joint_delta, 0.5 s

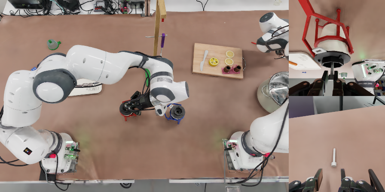R joints -14 42 -6 -96 -56 127 126, 597 -886 60, -15 -69 -71, -98 22 0, 36. L joints -37 44 -47 -93 32 69 -5, 188 123 157, -1 78 -62, -100 -1 0, 12. Camera -92 24 1045, 36 1 -93, 0 -100 -1

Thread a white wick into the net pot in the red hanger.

R500500500500500500500499 L499507504496505511498488
